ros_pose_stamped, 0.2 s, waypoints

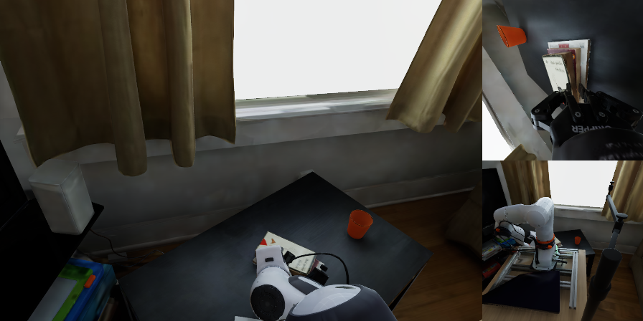R 478 100 49, 56 -48 -68, -28 66 -69, 28. Camera 26 452 863, 73 -32 -60, -36 -93 6
pose: {position: {x: 0.4777, y: 0.1002, z: 0.0495}, orientation: {x: -0.245, y: 0.884, z: -0.331, w: 0.223}}
gripper: {position: 0.0278}

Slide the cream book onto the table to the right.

pose: {position: {x: 0.4755, y: 0.0979, z: 0.0515}, orientation: {x: -0.243, y: 0.884, z: -0.333, w: 0.219}}
